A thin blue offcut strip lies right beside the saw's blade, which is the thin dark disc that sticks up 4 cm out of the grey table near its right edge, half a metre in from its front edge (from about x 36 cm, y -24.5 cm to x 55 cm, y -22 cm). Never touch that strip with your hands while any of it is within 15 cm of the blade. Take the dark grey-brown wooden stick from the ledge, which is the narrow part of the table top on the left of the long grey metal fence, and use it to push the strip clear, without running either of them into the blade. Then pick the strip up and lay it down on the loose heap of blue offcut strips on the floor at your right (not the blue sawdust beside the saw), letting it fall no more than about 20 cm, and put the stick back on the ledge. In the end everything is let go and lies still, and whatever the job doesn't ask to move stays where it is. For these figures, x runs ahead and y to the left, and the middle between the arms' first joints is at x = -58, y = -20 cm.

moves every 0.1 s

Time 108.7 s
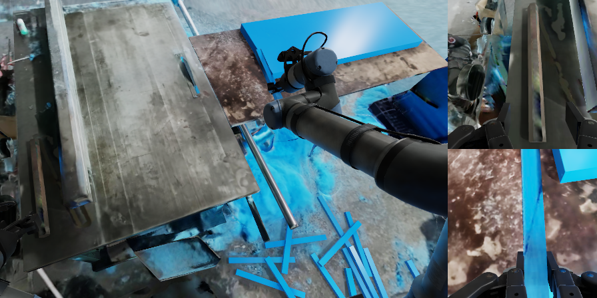C560 R571677419490588546598500522023 L387671294474576560592500539057

R564501460500511500490
R564501460500511500490
R564501460500512500490
R564501460500512500490
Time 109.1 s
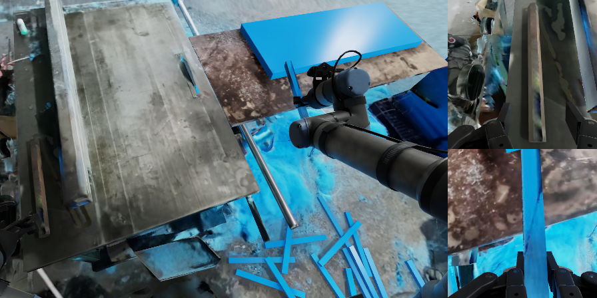C560 R591678406496588547600500509023 L387671294474576560592500539057

R564502460500511500490
R563502460500511500490
R555502466500509500490
R546501471500508500490
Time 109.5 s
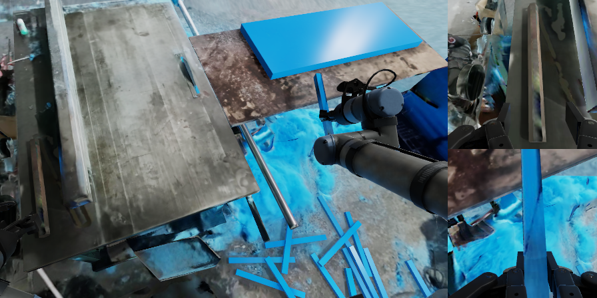C560 R616678391503588547600500495023 L387671294474576560592500539057

R532501480500506500490
R523501486500504500490
R511500494
R505500497
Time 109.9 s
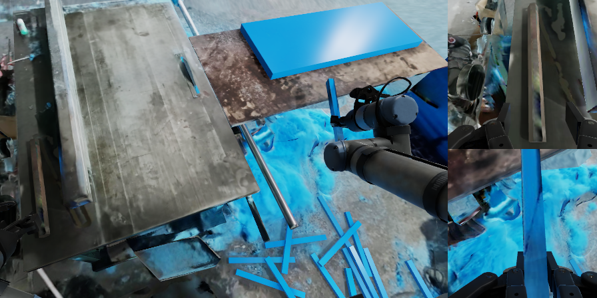C560 R623678386505588547600500490023 L387671294474576560592500539057

hold
hold
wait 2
R508504495500502500490
R515508489500504500490
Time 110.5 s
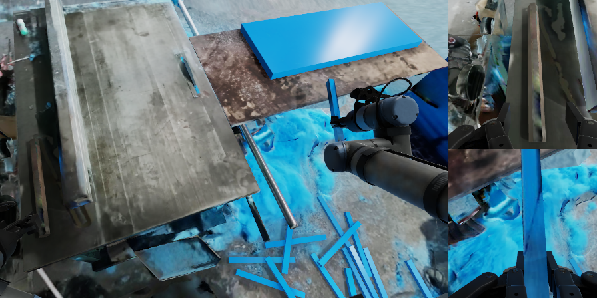C560 R623678386505588547599500490023 L387671294474576560592500539057

R530513479500507500490
R539516472500509500490
R551521463500512500490
R556524459500513500490
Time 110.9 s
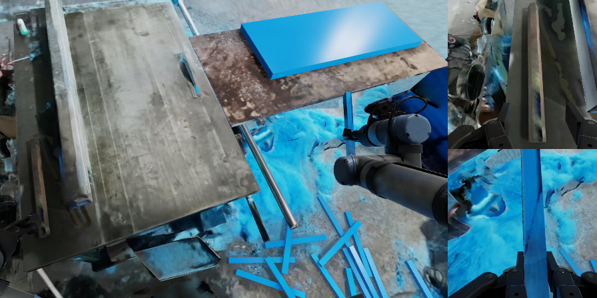C560 R636684376510588546598500479023 L387671294474576560592500539057

R558528456500514500490
R557530456500514500490
R555535454500514500490
R553536454500514500490
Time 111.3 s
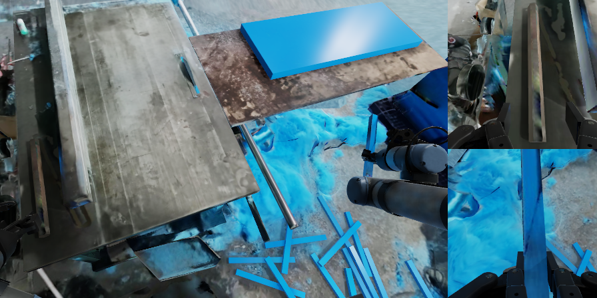C560 R660696358519588543592500460023 L387671294474576560592500539057

R550540453500514500490
R548542453500514500490
R545546452500513500490
R542547452499512500490
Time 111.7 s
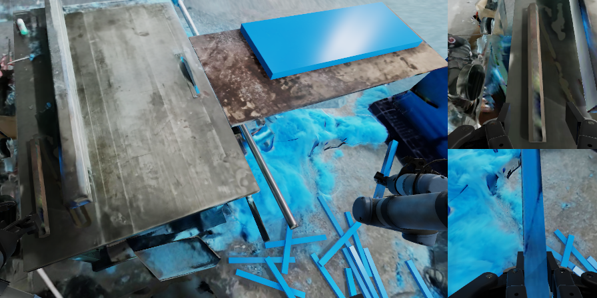C560 R677712341526588540584500445023 L387671294474576560592500539057

R539550452499512500490
R536551453499512500490
R533555452500512500490
R531556452500512500490
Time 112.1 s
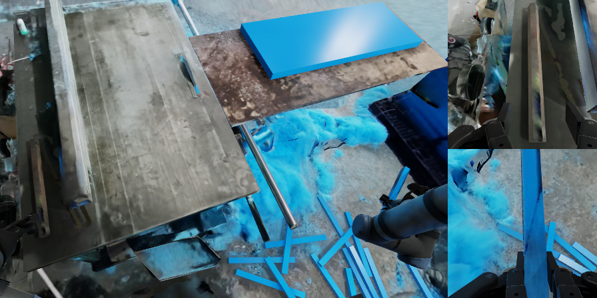C560 R690731324531588535575500433023 L387671294474576560592500539057

R528558452500512500490
R526558453500512500490
R525559454500511500490
R525559454500511500490
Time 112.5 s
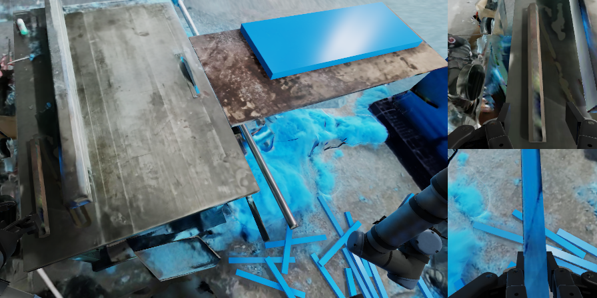C560 R700752307536588530564500423023 L387671294474576560592500539057

R525560453499511500490
R524559453499511500490
R523560454500512500490
R521562455500512500490
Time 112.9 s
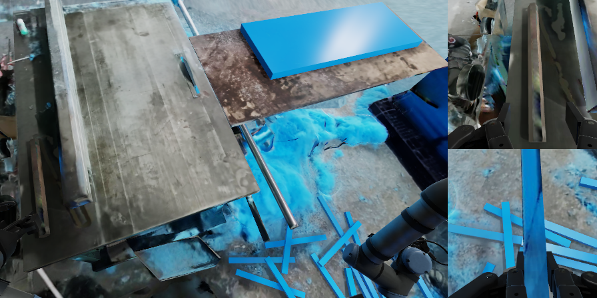C560 R709774290540588525552500415023 L387671294474576560592500539057

R517565457500511500490
R515565458500510500490
R511567460500509500490
R508568461500509500490
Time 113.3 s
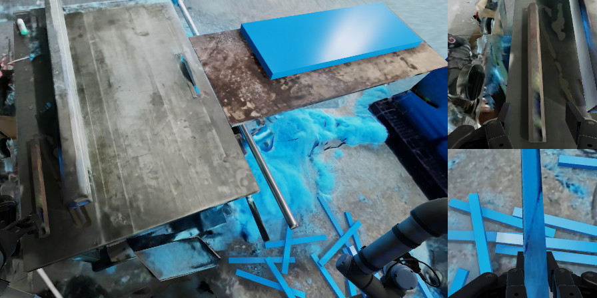C560 R715798275543588520541500409023 L387671294474576560592500539057

R504570463500508500490
R503571464500508500490
R500571466500507501490
R499571466499507501490
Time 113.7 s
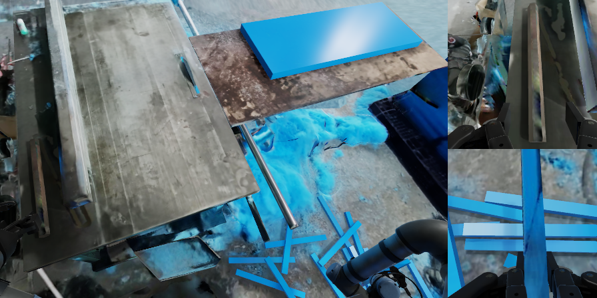C560 R716823263545588515532500405023 L387671294474576560592500539057

R499564472500507500490
R499557478500506500490
R499545486500504500490
R499538490
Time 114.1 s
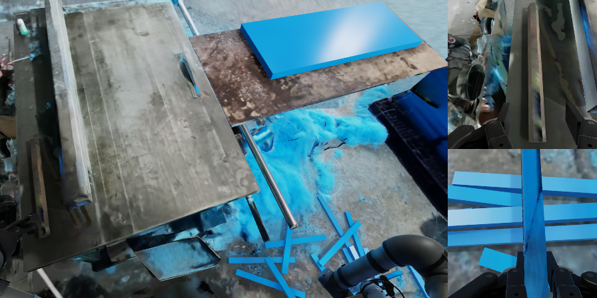C560 R716843256545588513526500403023 L387671294474576560592500539057

R499533494
R499533495
R498527497
R498521498
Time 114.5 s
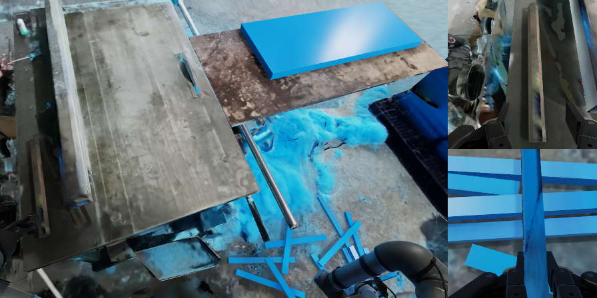C560 R716854255546588512526500403023 L387671294474576560592500539057

R498512498500500500540
R499507498500500500540
R499503499500500500540
R499501499500500500531
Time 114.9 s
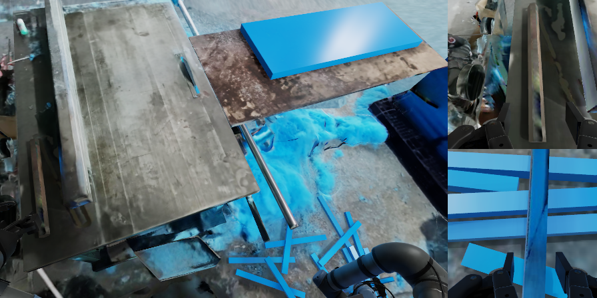C560 R716856255546588512526500403045 L387671294474576560592500539057

R498501499500500500519
R498501499500500500507
hold
hold
R500491499
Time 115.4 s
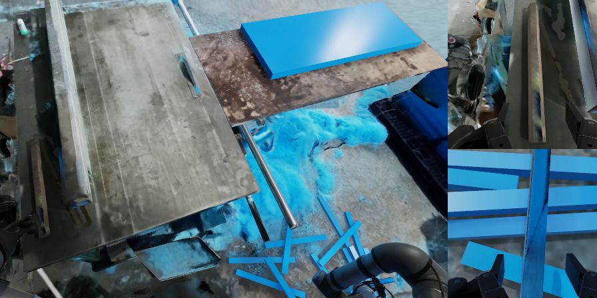C560 R715856255546588512526500403064 L387671294474576560592500539057

R500481500
R501463500500500500509
R502452501500500500509
R502438501500500500516
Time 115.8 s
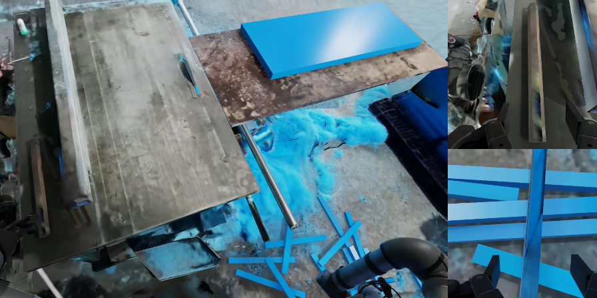C560 R715845254545588512526500403073 L387671294474576560592500539057

R502433501500500500508
R502437501500500500513
R502446501500500500506
R502463501500500500507
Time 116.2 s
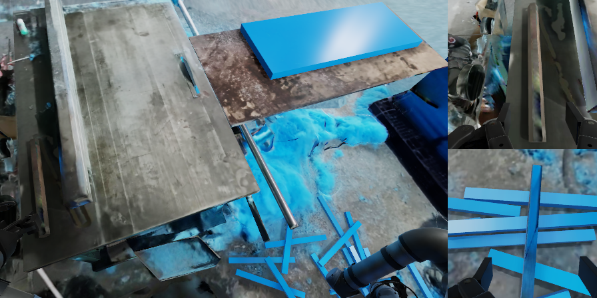C560 R715821254545588512526500403086 L387671294474576560592500539057

R501473500
R501487500
R501493500
hold
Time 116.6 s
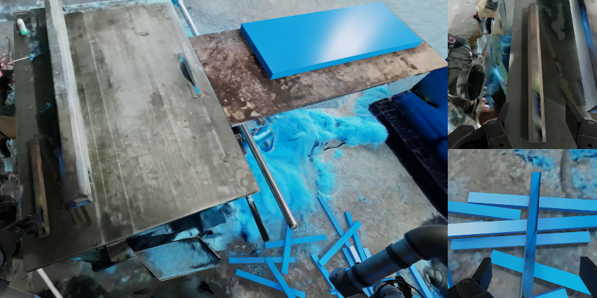C560 R715816254545588512526500403088 L387671294474576560592500539057

hold
hold
hold
hold
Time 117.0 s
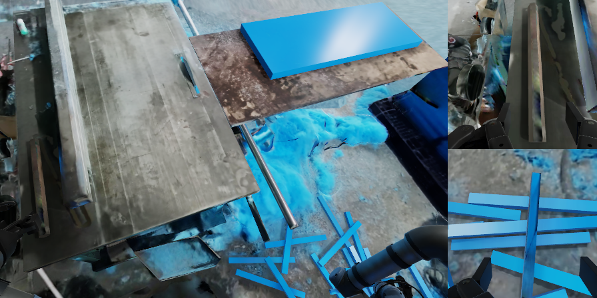C560 R716816255545588512526500403088 L387671294474576560592500539057

hold
hold
hold
hold
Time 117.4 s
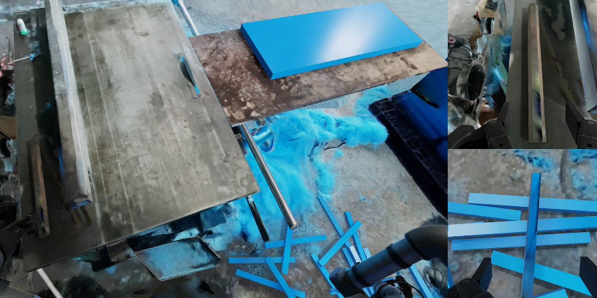C560 R716816255545588512526500403088 L387671294474576560592500539057

hold
hold
hold
hold
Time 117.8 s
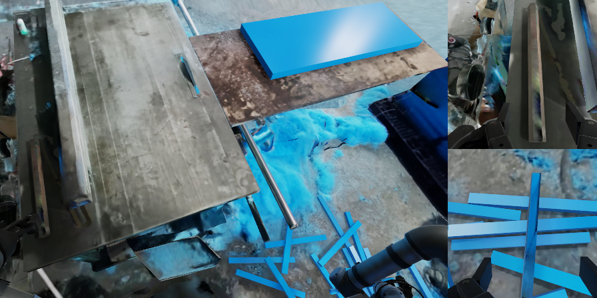C560 R716816255545588512526500403088 L387671294474576560592500539057

done
